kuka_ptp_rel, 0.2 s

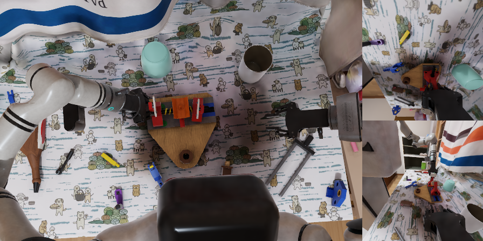R joints 8 93 -69 -72 -88 -105 77, 257 -213 149, 10 83 -56, 99 -5 10, 27. L joints -36 -86 111 89 99 76 48, 320 96 114, 3 -50 -86, 100 6 0, 20. Camera 109 28 964, 20 -1 -98, -7 -100 0

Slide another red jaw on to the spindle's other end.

R: GRIP(26.5)
L: PTP_REL {A1 -0.69, A2 -0.46, A3 0.22, A4 -0.06, A5 0.34, A6 -0.06, A7 -0.73}
L: GRIP(0.0)
